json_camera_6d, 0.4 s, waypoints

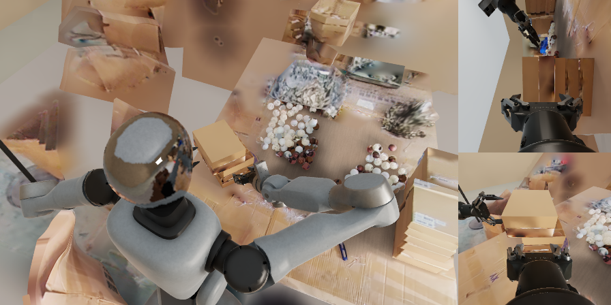R 49 79 1330, -37 -16 91, 88 -37 29, 71. L -134 11 1387, 88 -36 29, 0 62 78, 101. Camera 1273, 0 -62 -78
{"right": {"position": [0.049, 0.079, 1.330], "rotation": [-0.290, -0.916, -0.278, 0.882, -0.369, 0.293], "gripper": 0.071}, "left": {"position": [-0.134, 0.011, 1.387], "rotation": [0.466, 0.692, -0.551, 0.000, 0.623, 0.783], "gripper": 0.101}}

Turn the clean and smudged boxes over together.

{"right": {"position": [0.049, 0.079, 1.330], "rotation": [-0.291, -0.916, -0.276, 0.883, -0.368, 0.293], "gripper": 0.070}, "left": {"position": [-0.118, 0.004, 1.389], "rotation": [0.473, 0.690, -0.548, -0.001, 0.622, 0.783], "gripper": 0.102}}
